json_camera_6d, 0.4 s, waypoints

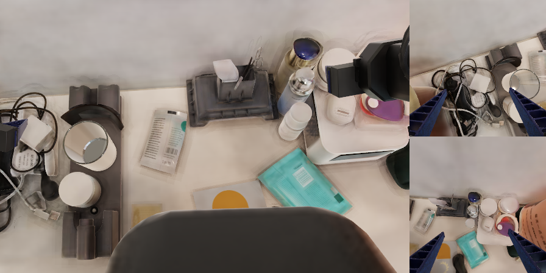R 201 -91 461, -13 -30 95, 98 -18 7, 103. L -326 -34 581, 14 -28 95, 97 22 -7, 103. Camera 741, 0 -27 -96
{"right": {"position": [0.201, -0.091, 0.461], "rotation": [-0.149, -0.937, -0.314, 0.981, -0.181, 0.074], "gripper": 0.103}, "left": {"position": [-0.326, -0.034, 0.581], "rotation": [0.186, -0.934, -0.305, 0.973, 0.218, -0.074], "gripper": 0.103}}

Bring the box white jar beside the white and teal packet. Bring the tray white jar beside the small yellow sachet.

{"right": {"position": [0.201, -0.091, 0.461], "rotation": [-0.149, -0.937, -0.314, 0.981, -0.181, 0.074], "gripper": 0.103}, "left": {"position": [-0.307, -0.022, 0.589], "rotation": [0.170, -0.961, -0.220, 0.975, 0.196, -0.100], "gripper": 0.103}}
